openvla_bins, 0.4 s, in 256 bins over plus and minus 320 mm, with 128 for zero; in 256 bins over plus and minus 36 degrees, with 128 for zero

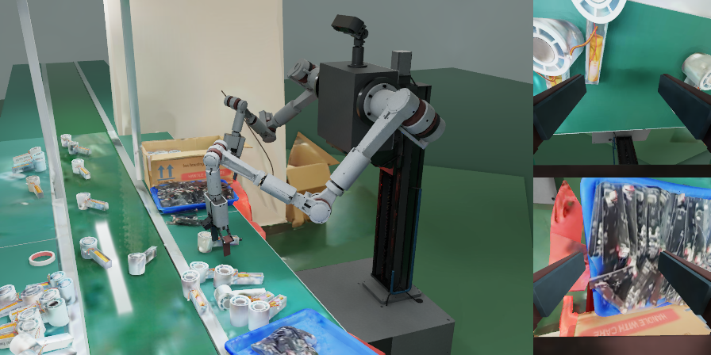R -177 4 2276, -25 94 24, -90 -13 -42, 78. L -143 220 1695, 4 85 52, -49 -44 75, 78. Camera 880, 0 -94 -34

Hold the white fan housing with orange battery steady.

128 128 128 128 128 128 255 110 117 167 137 106 94 253
